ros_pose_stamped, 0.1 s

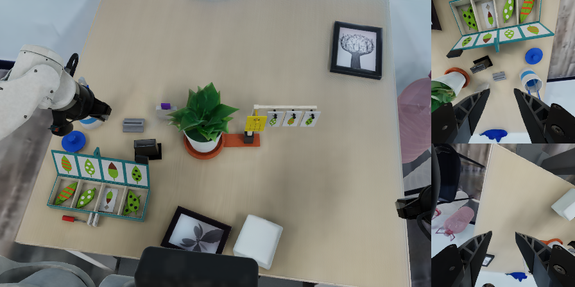R 310 -400 217, 32 12 -94, -34 94 1, 43. L 444 321 197, 27 -7 -96, 17 98 -3, 45. Camera 20 -25 988, 43 6 -90, 13 -99 0
right_pose: {position: {x: 0.3101, y: -0.3996, z: 0.2167}, orientation: {x: -0.169, y: 0.970, z: 0.033, w: 0.170}}
right_gripper: {position: 0.0431}
left_pose: {position: {x: 0.4444, y: 0.3209, z: 0.1971}, orientation: {x: 0.084, y: 0.987, z: -0.026, w: 0.137}}
left_gripper: {position: 0.0454}

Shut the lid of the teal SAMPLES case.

right_pose: {position: {x: 0.3102, y: -0.3994, z: 0.2168}, orientation: {x: -0.169, y: 0.970, z: 0.032, w: 0.170}}
right_gripper: {position: 0.0423}
left_pose: {position: {x: 0.4373, y: 0.3088, z: 0.1940}, orientation: {x: 0.075, y: 0.990, z: -0.024, w: 0.116}}
left_gripper: {position: 0.0468}
